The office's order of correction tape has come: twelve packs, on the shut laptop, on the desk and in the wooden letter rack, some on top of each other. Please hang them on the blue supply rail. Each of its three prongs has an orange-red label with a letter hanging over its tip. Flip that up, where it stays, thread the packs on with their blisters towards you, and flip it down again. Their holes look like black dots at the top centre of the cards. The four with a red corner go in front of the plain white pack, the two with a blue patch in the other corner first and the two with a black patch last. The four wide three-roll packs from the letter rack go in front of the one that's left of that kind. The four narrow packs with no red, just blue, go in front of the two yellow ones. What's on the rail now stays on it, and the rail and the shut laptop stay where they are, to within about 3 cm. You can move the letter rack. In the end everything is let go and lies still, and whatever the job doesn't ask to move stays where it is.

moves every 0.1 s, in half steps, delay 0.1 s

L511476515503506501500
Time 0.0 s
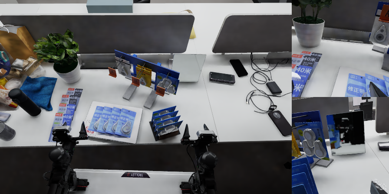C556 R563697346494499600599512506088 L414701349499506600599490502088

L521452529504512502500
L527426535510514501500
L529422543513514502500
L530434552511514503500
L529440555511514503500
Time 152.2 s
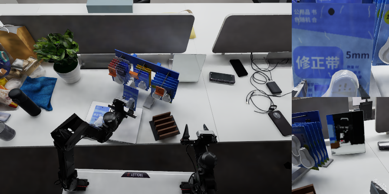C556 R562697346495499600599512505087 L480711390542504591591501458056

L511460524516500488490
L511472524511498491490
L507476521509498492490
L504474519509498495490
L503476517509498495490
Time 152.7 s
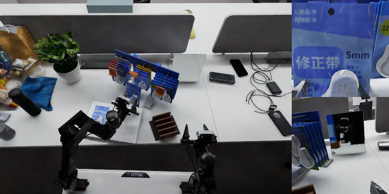C556 R562697346495499600599512505087 L484709395544497590590501456056

L504478516508498493490
L504480516508498493490
L502478512508498493490
L500476509506498494490
L498476505506500494490
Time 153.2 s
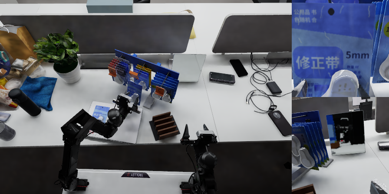C556 R562697346495499600599512505087 L485710397543496590590502457056

L498476504506500494490
L497474502508498493490
L498474501508498493490
L497472502508498493490
L497476502506498494490
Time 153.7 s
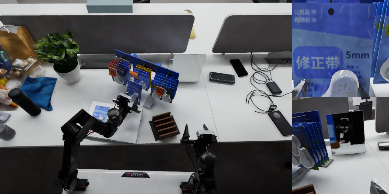C556 R562697346495499600599512505087 L485710397543495590590501457056

L497482502
L498486501
L498492501
hold
hold
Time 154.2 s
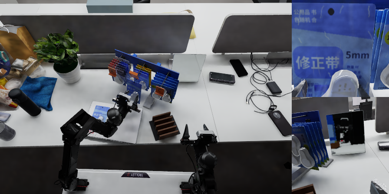C556 R562697346495499600599512505087 L485707398543493590590501457056

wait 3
L502500508
L503502514
L507506517
L509518516
L511520515
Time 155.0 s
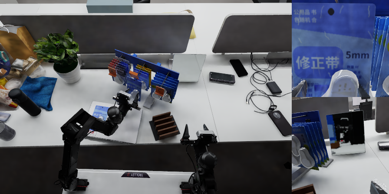C556 R562697346495499600599512505087 L485705400542490590591501458057

L511518515
L514516520
L514518524
L515516526
L516510523
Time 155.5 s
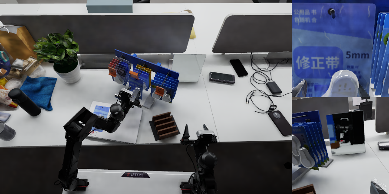C556 R562697346495499600599512505087 L488706405542491590591501458057

L514508520
L509508511
L508508509
L509508511
L511510515
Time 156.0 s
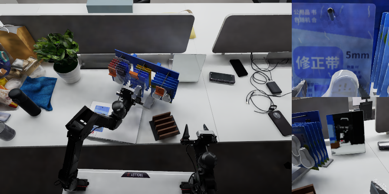C556 R562697346495499600599512505087 L489706409542492590591501458057

L511510515
L509508511
L507508505
L505510502
L503510501
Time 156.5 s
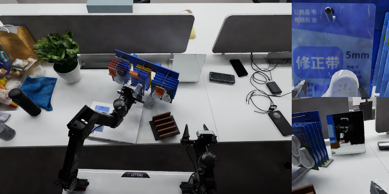C556 R562697346495499600599512505087 L491706411542492590591501458057

L503510501
L504510500
L503508498
L500506500
L500504500
L500504500
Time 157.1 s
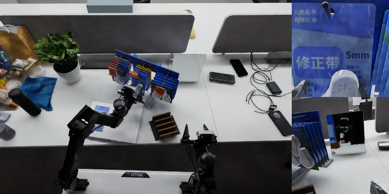C556 R562697346495499600599512505087 L491707411543492590590501457057

hold
hold
L500502500498500501524
L500502500500500500524
L500500500500500500520
hold
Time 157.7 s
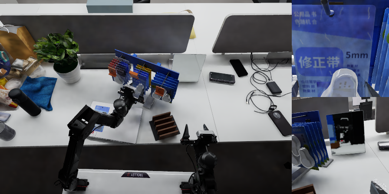C556 R562697346495499600599512505087 L491708411543493590590501457078

hold
hold
hold
L481506479493498504500
L460512458486498508500
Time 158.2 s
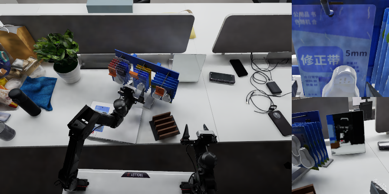C556 R562697346495499600599512505087 L491708410543494590590501457079

L453516478476496514500
L457520509469494518500
L458532515463492521500
L457538509461494520500
L452534500460492518500
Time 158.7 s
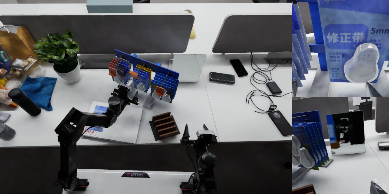C556 R562697346495499600599512505087 L480712409538517591592503461079

L449530492460494518500
L444526483460492518500
L441524476459492517500
L439522466459492517500
L435518459458492515500
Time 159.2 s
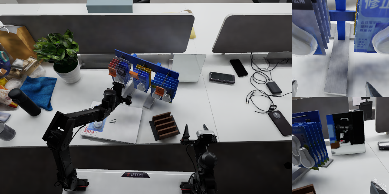C556 R562697346495499600599512505087 L468718406529548583594504465079

L436514449460492514500
L436510444460492514500
L457508457471494510500
L460506454473494509500
L455502445471494510500
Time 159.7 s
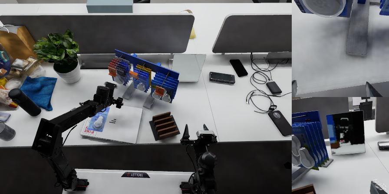C556 R562697346495499600599512505087 L455720397519571568595504470079

L458498450474496508500
L456496447474494508500
L456496438472494507500
L457494437472494507500
L457492437472494507500
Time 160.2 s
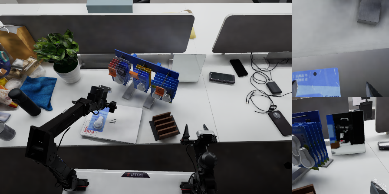C556 R562697346495499600599512505087 L445719386512584553596504473079

L458492430470494508500
L459490429472492507500
L474494450481496506500
L478494457484496504500
L479492459486496503500
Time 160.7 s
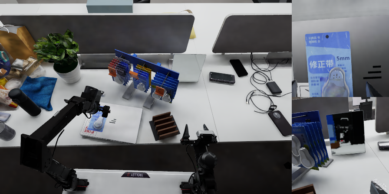C556 R562697346495499600599512505087 L438717373506592538597503477079

L479490459486496503500
L483492466488498502500
L486496471488498502500
L488496475490498503500
L490496478492498502500
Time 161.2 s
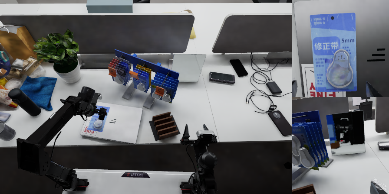C556 R562697346495499600599512505087 L434715367504595531598503479079

L490496478492498502500
L490496478492498502500
L490496478492498502500
L491496484
L494498490
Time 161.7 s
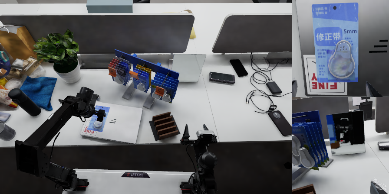C556 R562697346495499600599512505087 L433714364503596527598503480079

L498498492
L498498492
L498498492
L498498492
L497500495
hold
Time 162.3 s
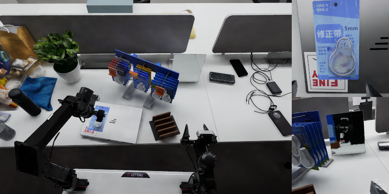C556 R562697346495499600599512505087 L432714363502597526598503480079

hold
hold
L502526512499498498500
L508554526500496496500
L510572534500496496500
L508546523
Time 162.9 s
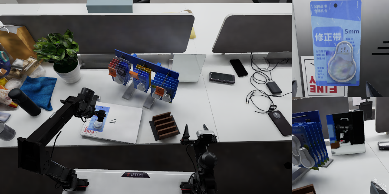C556 R562697346495499600599512505087 L433720365503597525598502481079

L507538521502496496500
L505540518
L506548515
L504538511501498497500
L503524510
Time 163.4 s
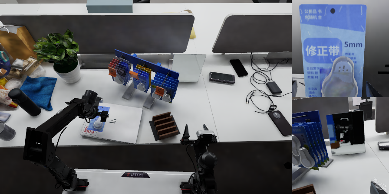C556 R562697346495499600599512505087 L434729369504597525599501483079

L503522505
L502522503
L501524502
L501522502
L501522502
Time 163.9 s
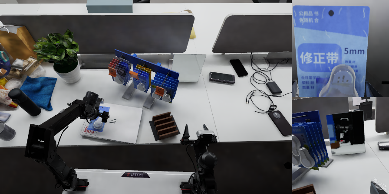C556 R562697346495499600599512505087 L434733370504596526599500484079

L501522502
L501520502
L501514502
L502510499
L502506499
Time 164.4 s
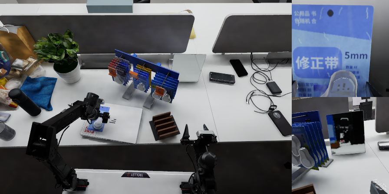C556 R562697346495499600599512505087 L434736371504596526599500484079

L501506497
L501506497
L501506497
L502506499
hold
hold
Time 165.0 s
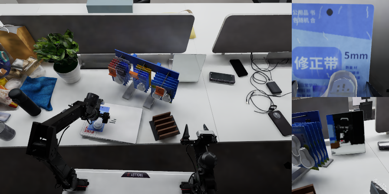C556 R562697346495499600599512505087 L434736371504596526599500484079

hold
L500502500500500500460
L500500500500500500460
L500502496497500499460
L500502496497500499460
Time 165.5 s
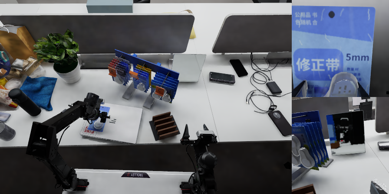C556 R562697346495499600599512505087 L434736371505596527599500484056

L500502496497500499460
L500502496498500501460
L500502496
L498502497
L505466497506502499490
L512432500512504498490
L523428517529506495490
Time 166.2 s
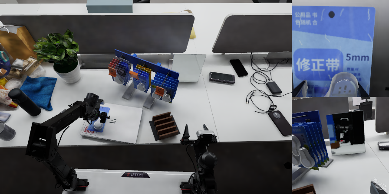C556 R562697346495499600599512505087 L435733369505596526599499483056

L532440537542506492490
L536456539546506492490
L535454542550504490490
L535446542551504489490
L535442542552504486490
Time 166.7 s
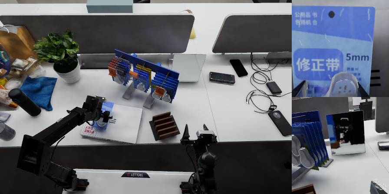C556 R562697346495499600599512505087 L442726372513587548597498477056

L537438541552504486490
L540436542552504486490
L543434543551504485490
L545432543553504484490
L548432544553504484490
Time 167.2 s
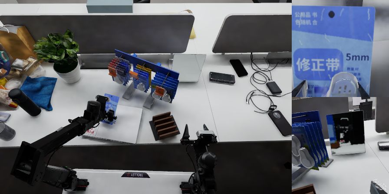C556 R562697346495499600599512505087 L452717378525564573595497470056

L551428545553504484490
L553432548553506484490
L554434547553506484490
L561440546553506484490
L564444544553506484490
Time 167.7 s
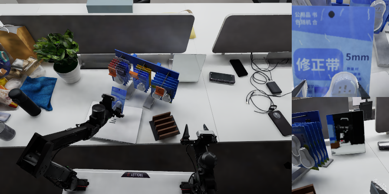C556 R562697346495499600599512505087 L463711385535539585593497464056

L563450538554504481490
L561454530554504481490
L556452521555504480490
L547452515551502480490
L531452510540500482490
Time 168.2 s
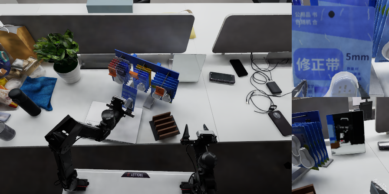C556 R562697346495499600599512505087 L479712390543509590590501457056

L517454518527498487490
L509458525517496490490
L507466524514496492490
L505472520510496494490
L503474517510496494490
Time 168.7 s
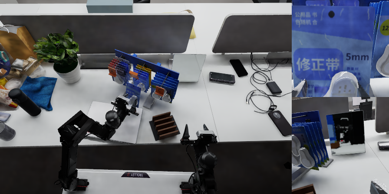C556 R562697346495499600599512505088 L484710394544497590590501456056

L503472517510498494490
L503474517510498494490
L504472519510498494490
L502474512510498497490
L499474507510498497490
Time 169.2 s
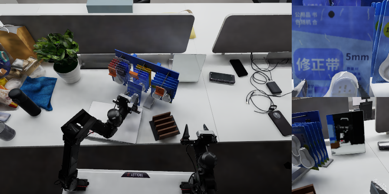C556 R562697346495499600599512505088 L485710397544496590590501456056

L499474503509498495490
L499472503509498495490
L497470502509498495490
L495470503509498495490
L497474502509498495490
L498478501507498496490
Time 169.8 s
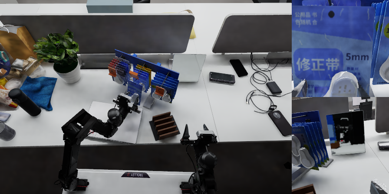C556 R562697346495499600599512505088 L485709397544494590590501456056

L498484501
L498492501
hold
hold
hold
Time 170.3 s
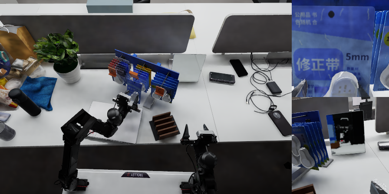C556 R562697346495499600599512505088 L485707398543492590590501457056

L501500506
L502500515
L505502518
L507512517
L511518515495502503490
L512518516495502503490
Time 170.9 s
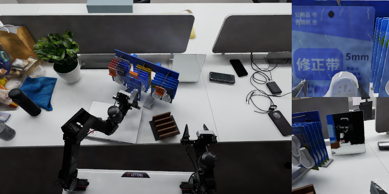C556 R562697346495499600599512505088 L485705401541489591591501459056

L513516518
L515520519495504503490
L513520518495502503490
L512516516
L510510513
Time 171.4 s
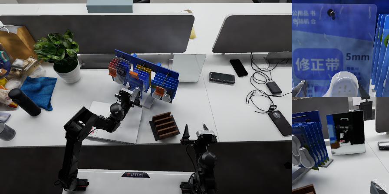C556 R562697346495499600599512505088 L488706405542491590591501458057

L510506513
L511506515
L509506511
L506506506
L504506502
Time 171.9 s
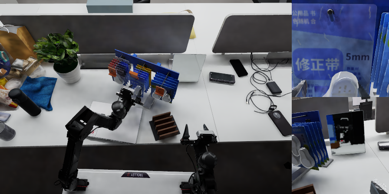C556 R562697346495499600599512505088 L489706408542491591591501458057

L504508500
L504508500
L503508501
L503508501
L503508498
L502506499
L500504500
